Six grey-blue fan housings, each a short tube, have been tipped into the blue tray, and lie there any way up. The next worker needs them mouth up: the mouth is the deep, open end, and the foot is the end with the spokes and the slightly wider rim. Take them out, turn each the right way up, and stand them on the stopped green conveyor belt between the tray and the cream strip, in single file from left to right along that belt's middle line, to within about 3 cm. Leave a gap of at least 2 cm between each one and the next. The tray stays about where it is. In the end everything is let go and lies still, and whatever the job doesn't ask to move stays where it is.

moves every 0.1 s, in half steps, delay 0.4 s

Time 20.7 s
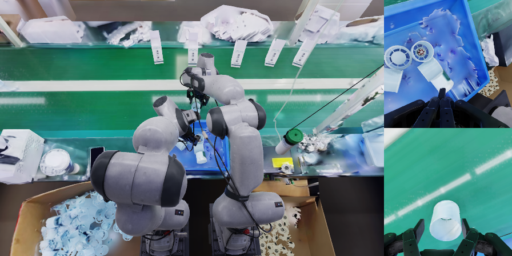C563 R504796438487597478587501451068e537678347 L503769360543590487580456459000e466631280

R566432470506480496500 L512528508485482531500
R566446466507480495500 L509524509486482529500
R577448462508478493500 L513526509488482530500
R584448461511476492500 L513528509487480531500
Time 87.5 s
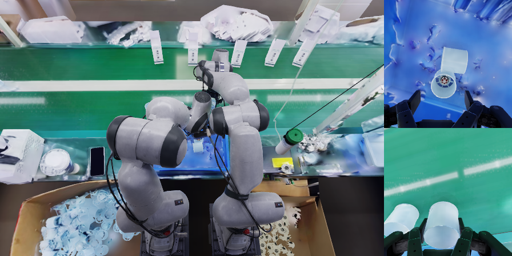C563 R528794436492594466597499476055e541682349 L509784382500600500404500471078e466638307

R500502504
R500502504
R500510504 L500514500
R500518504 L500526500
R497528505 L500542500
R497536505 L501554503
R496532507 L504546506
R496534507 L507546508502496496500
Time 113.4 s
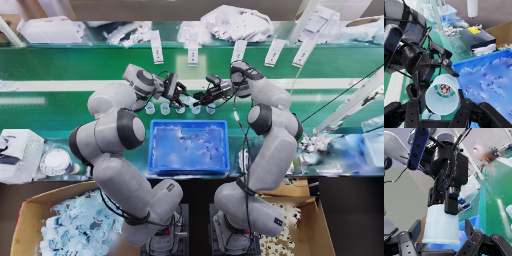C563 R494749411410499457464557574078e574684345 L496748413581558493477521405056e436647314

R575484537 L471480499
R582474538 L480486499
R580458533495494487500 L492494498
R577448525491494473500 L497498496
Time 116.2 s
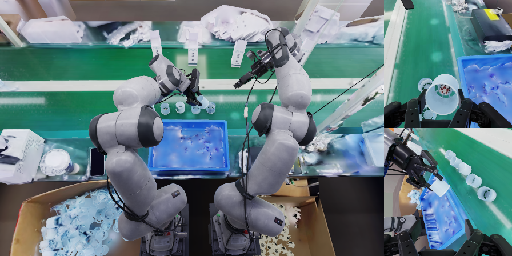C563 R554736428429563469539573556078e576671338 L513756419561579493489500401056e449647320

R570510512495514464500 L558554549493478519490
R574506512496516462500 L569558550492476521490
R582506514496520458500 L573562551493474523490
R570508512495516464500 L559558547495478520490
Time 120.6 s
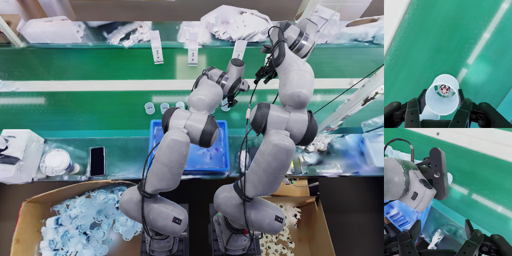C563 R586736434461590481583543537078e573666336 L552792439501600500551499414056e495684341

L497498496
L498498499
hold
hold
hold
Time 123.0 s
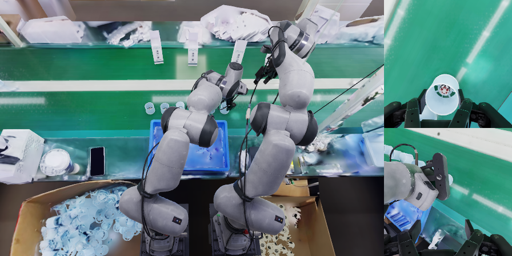C563 R586736434461590481582543537078e573666336 L551797436501600499551499414056e494684341

L505500509
L504498506
L501498503
hold
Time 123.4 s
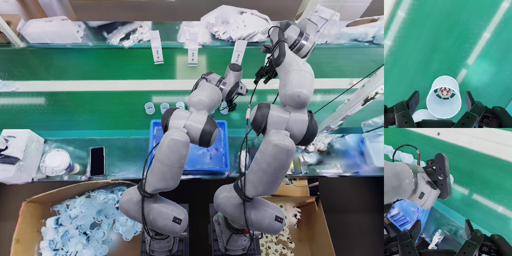C563 R586736434461590481582543537078e573666336 L552799437502600500551499414083e494685342

hold
hold
hold
hold
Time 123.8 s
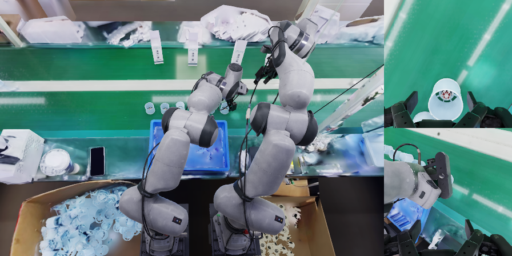C563 R586736434461590481582543537078e573666336 L552799438502600501551500414085e495686342

R516480486500506496500 L499488497
R534460472501510489500 L499476497
R548440457503516481500 L499466497
R556428445503518477500 L498458495
R558426437502520472500 L495452491
R558430433502520470500 L494444486
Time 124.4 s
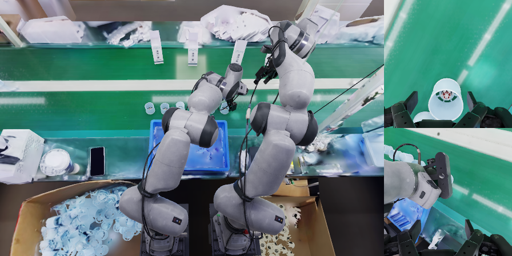C563 R587736434461590482583543536078e573666335 L552799438502600501551500414085e495685342

R559436431502522470500 L493440483495500502500
R559440431502522470500 L492436480494500504500
R560442432503522470500 L491436478492500503500
R560442432503522470500 L493436479493500501500
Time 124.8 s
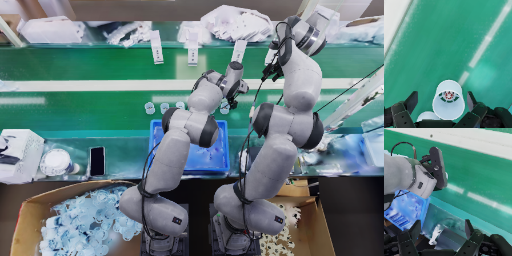C563 R594725429466593486588536531078e572659330 L553795440503600503551501414085e495685341

R560440432503522470500 L493436479493500501500
R542460447503516477500 L494452477493500501500
R542460447505516476500 L494452477493500501500
R544462450505516476500 L496454476494500499500
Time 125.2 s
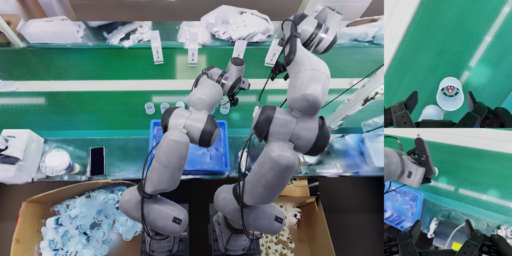C563 R603714422476597491594526522078e570650321 L553788441502600503551502414085e494682340

R548460448505518476500 L496454476494500499500
R543462452504516478500 L496456476494500499500
R537466456505514480500 L495460473491500500500
R532474462504512482500 L495464473491500500500
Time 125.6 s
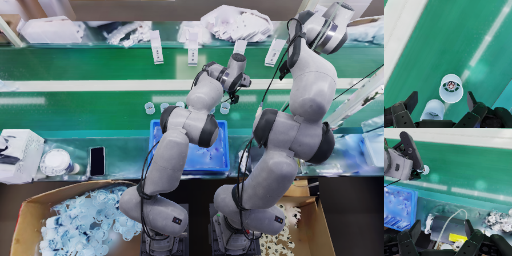C563 R609706416484599494597517515078e567644314 L553782441501600503551502414085e494679339

R530480466503510484500 L497468474492500498500
R528486469503508486500 L499472475492500498500
R526490475503508486500 L499474475492500498500
R523492476502506487500 L499476475492500498500
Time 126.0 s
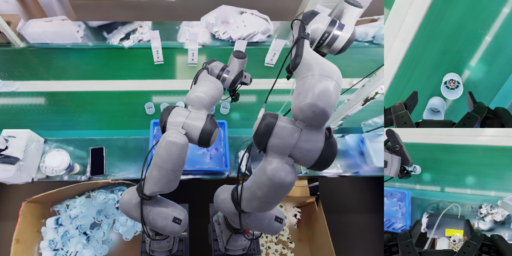C563 R614699411491600498599510508078e565640308 L552778441501600504551503414085e494677339

R522492477502506487500 L501476476492500498500
R522490477502506487500 L501476476492500498500
R524490478502506487500 L501476476492500498500
R520494481502506487500 L501478476492500498500
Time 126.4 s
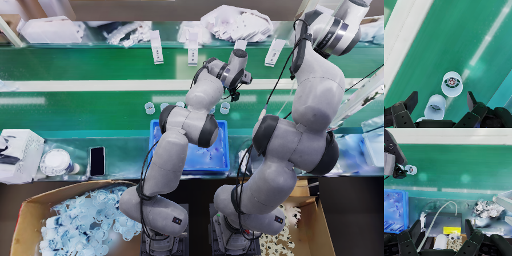C563 R617696408494600499600506505078e564639305 L552776441501600504551503414085e493676338

R517498484501504489500 L502480474492500498500
R513502486502504492500 L502482474492500498500
R512504488502502492500 L502484474492500498500
R512506488502502492500 L499484475492500498500
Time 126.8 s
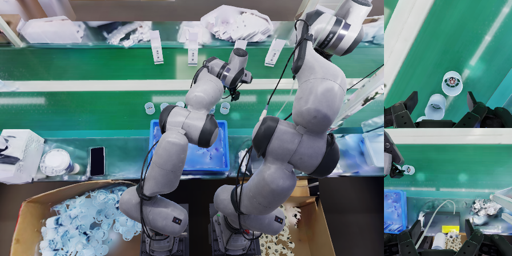C563 R618694407495600500600505504078e563638304 L552775441500600504551503414085e493676338

R512504490502502492500 L499484479495500497500
R508504488499502493500 L499488484
R503502490 L497494487
R500500496 L495502491
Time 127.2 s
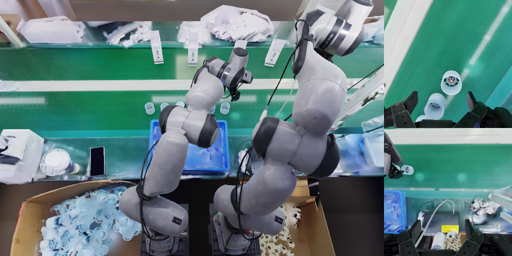C563 R619693406497600500600503503078e563638303 L552774440500600503551502414085e493676338

L494506495
L496506498
hold
L503500504
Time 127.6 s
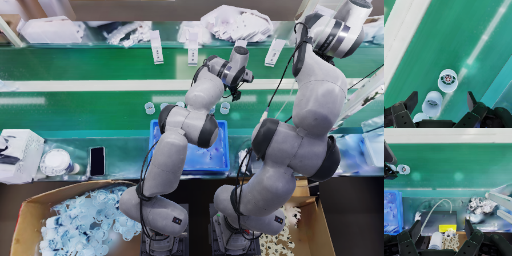C563 R620694405499600500600500502078e562637301 L553772438501600501552500414085e493674337

L505498504
L504498506
L504500506
L502502505
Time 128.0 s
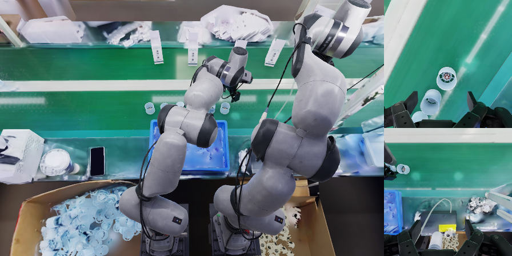C563 R620694404500600500600500502078e562637301 L552773437501600500551499414085e492673337

L502502505
L502502505
L501502503
hold
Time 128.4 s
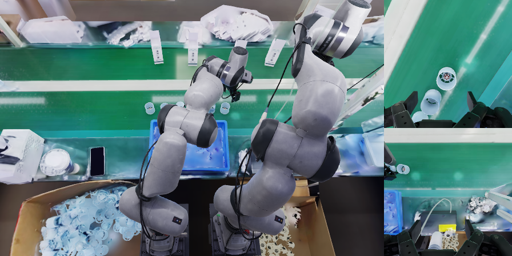C563 R620694404500600500600500502078e562637301 L552772437501600500551499414085e492673337

hold
hold
hold
hold
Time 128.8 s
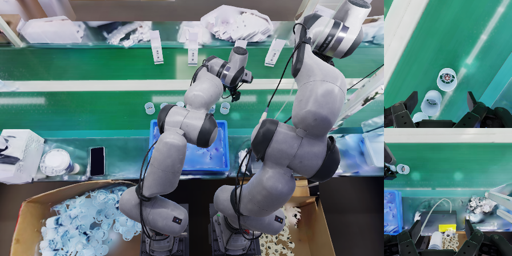C563 R620694404500600500600500502078e562637301 L552772438501600501551500414085e492673337

hold
hold
hold
hold
hold
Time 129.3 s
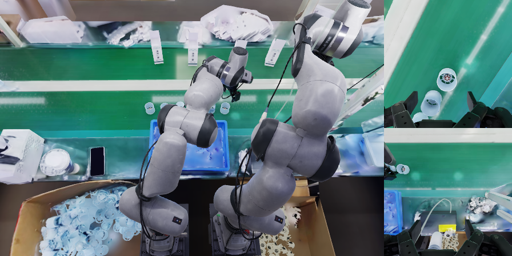C563 R620694405500600500600500502078e562637301 L552772438502600501551500414085e492673337

hold
hold
hold
hold
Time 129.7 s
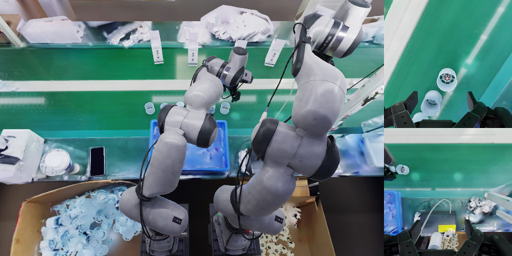C563 R620694405500600500600500502078e562637301 L552772438502600501551500414085e492673337

hold
hold
hold
hold
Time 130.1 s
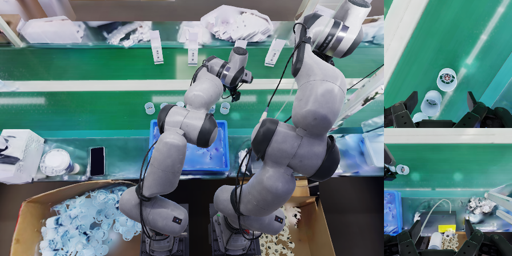C563 R620694405500600500600500502078e562637301 L552772438502600501551500414085e492673337

hold
hold
hold
hold
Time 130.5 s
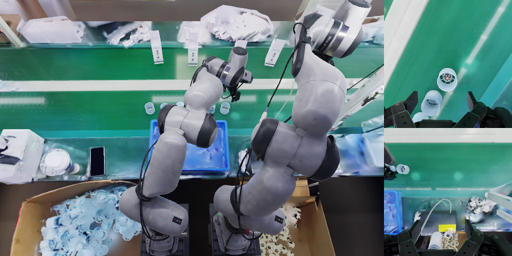C563 R620694405500600500600500502078e562637301 L552773438501600501551500414085e492673337

done
